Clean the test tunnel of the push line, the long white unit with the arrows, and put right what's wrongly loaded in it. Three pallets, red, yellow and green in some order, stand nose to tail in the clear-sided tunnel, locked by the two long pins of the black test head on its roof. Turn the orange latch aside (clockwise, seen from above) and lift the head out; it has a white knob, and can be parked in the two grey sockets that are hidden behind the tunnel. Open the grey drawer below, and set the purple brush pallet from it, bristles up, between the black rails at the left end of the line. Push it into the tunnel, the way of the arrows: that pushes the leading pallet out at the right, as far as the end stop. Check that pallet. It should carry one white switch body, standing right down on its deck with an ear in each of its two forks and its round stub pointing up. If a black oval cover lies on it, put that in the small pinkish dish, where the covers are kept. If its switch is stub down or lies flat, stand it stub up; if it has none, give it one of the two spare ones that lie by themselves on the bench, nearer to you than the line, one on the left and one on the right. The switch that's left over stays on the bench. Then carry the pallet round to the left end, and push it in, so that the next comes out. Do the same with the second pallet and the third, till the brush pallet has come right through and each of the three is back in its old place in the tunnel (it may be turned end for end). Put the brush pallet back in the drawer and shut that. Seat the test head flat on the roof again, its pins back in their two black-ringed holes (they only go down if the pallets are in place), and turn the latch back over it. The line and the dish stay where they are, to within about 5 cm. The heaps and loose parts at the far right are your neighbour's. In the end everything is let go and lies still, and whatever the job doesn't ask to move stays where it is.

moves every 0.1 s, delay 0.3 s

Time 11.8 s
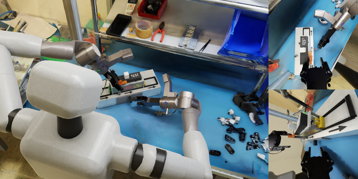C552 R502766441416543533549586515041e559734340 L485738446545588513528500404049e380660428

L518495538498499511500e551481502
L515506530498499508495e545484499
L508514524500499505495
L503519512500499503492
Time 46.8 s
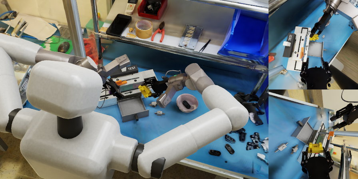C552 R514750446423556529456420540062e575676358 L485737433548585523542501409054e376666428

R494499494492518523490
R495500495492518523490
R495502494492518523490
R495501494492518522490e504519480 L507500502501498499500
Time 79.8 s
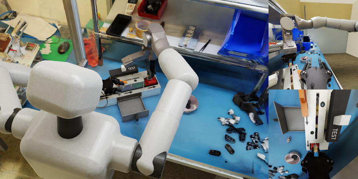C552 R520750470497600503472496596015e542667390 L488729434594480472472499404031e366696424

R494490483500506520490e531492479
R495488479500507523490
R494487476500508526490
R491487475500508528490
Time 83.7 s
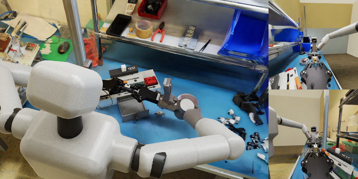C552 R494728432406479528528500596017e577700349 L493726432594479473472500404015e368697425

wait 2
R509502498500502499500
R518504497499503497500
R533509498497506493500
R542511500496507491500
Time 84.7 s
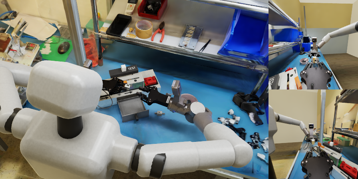C552 R510734431407494537537502593028e581696340 L494728432595481474473499404015e368695425

R560520522491509482506 L523502511503492520490
R559518523492509482500 L527503512504490523490
R550515520493508485505 L529501511504491525490
R542513517494506488500e499501507 L528501510504491525490
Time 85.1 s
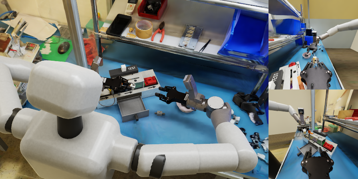C552 R534744440415524547549503587035e582693337 L501731437598506484484496401015e369687427

R530509512496504491500e499503506 L527501516504491524490
R520505509498504495500 L525503518502492525490
R509503504499502498500 L521504528501491525490
R504500503 L519504533501491525490
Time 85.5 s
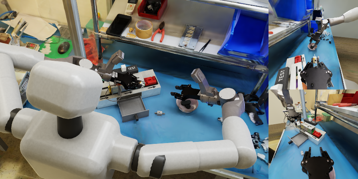C552 R551749446425543551556500583039e582692339 L512735443590544499501496400015e379675430

R502499502 L515506539500490524490
L514507541498490524490
L511507538498491521490
L510505533499492517490
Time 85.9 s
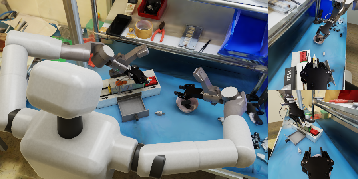C552 R553751447427545551558500582039e581692340 L518740455566574508516497401015e399665431

L506511526499494513490
L504516520499496509490
L500519512500497505490
L500517507
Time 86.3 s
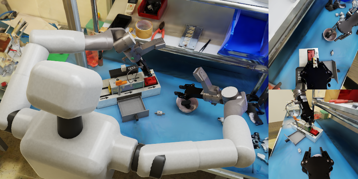C552 R554750447427545552558500582039e581692340 L522744468542590511527499404015e421664429

L499510503
L499503501
hold
hold
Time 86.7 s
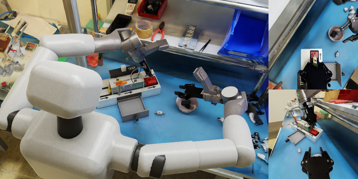C552 R554750447427545552558500582039e581692340 L522750471539591512529500404015e427667427

L501500501
L501501501
L501503501
L500506500
L500507500
L500507501
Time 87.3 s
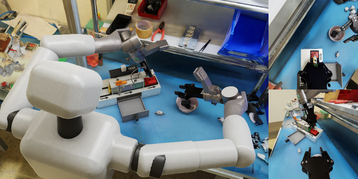C552 R554750447427545552558500582039e581692340 L522750471539591512529500404015e427667428

L500507501
L499508501
L499508501
L499507501
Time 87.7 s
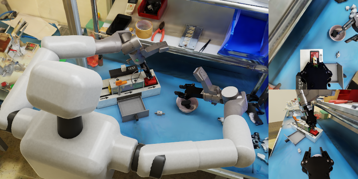C552 R554750447427545552558500582039e581692340 L522753471539591512529500404015e427669428

L500504501500501500539
L500501501500501500539e499506502
L500500501500500500530e498505502
L500500500500499500511
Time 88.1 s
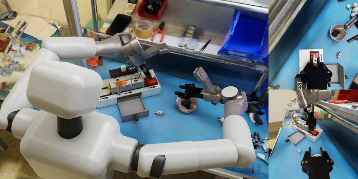C552 R554750447427545552558500582039e581692340 L522755471539591511528500404033e427670428

hold
hold
hold
hold
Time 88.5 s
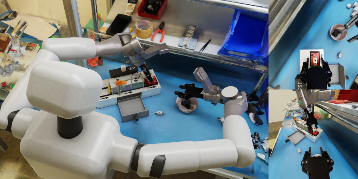C552 R554750447427545552558500582039e581692340 L522755471539591512529500404053e427671428

L500506500
L500512500
L499513500
L499512501
L500507501
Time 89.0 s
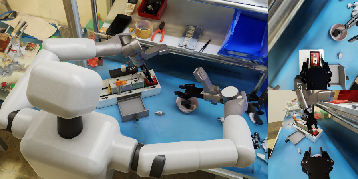C552 R554750447427545552558500582039e581692340 L522757471539591512529500404053e427672428

L500503501
hold
hold
hold
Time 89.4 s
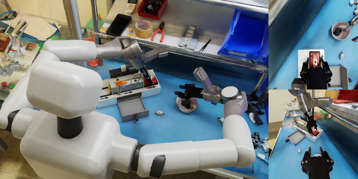C552 R554750447427545552558500582039e581692340 L522760471539591512529500404053e428674428

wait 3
L500500500500500500477
L500500500500500500477
L500500500500500500485
L500500500500500500490
L500500500500500500491
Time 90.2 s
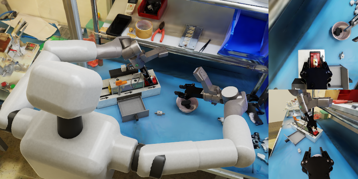C552 R554750447427545552558500582039e581692340 L522760471539591512529500404040e428674428

L500500500500500500491
L500491500
L500483500
L503480494
L504484487
L508491473
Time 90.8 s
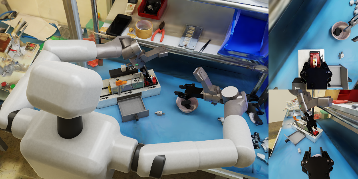C552 R554750447427545552558500582039e581692340 L522757471539591512529500404040e427673428

L510496464
L508499455
L503498453
L489498460
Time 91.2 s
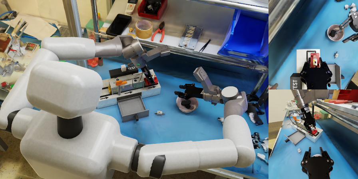C552 R554750447427545552558500582039e581692340 L524754462539591512530500404040e425669429

L476498467
L458498476
L447498478e447495509
L440499480e441497506
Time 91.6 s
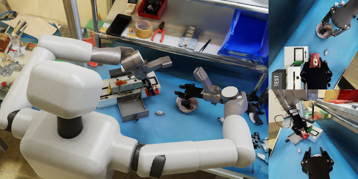C552 R554750447427545552558500582039e581692340 L520754446539591512529500404040e418668430

L441499478
L440498479
L439499480
L444499485
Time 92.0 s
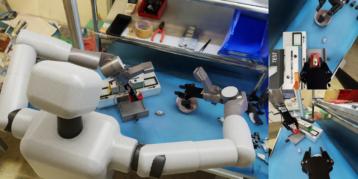C552 R554750447427545552558500582039e581692340 L498754438539591512529500404040e397666431

L449499490
L458500504
L466501517
L474502534
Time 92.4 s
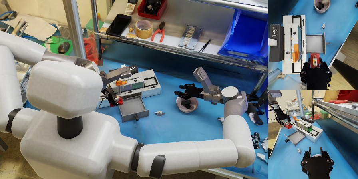C552 R554750447427545552558500582039e581692340 L473754432539591512528500404040e374665427

L479502544
L485503541
L488504533
L494508519
